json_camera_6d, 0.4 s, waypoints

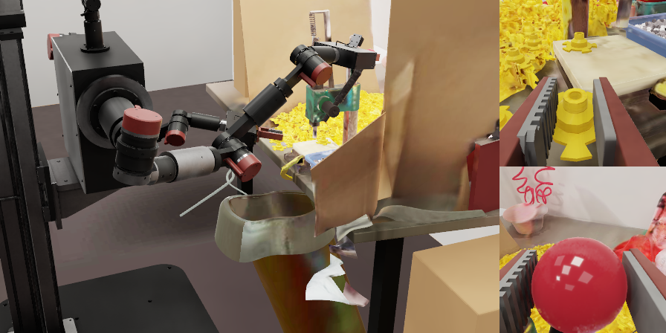R 322 -300 1865, 69 -11 72, 71 31 -63, 38. L 83 -93 2039, 98 17 9, 1 43 -90, 18. Base. Camera 876, 0 -90 -44
{"right": {"position": [0.322, -0.300, 1.865], "rotation": [0.148, -0.945, -0.292, 0.710, 0.307, -0.634], "gripper": 0.038}, "left": {"position": [0.083, -0.093, 2.039], "rotation": [0.193, -0.887, -0.420, 0.007, 0.430, -0.903], "gripper": 0.018}, "base": [0.000, 0.000, 0.000]}

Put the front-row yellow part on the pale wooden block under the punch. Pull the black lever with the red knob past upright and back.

{"right": {"position": [0.322, -0.300, 1.865], "rotation": [0.148, -0.945, -0.291, 0.709, 0.307, -0.635], "gripper": 0.030}, "left": {"position": [0.118, -0.082, 2.014], "rotation": [0.192, -0.885, -0.423, 0.001, 0.432, -0.902], "gripper": 0.010}, "base": [0.000, 0.000, 0.000]}
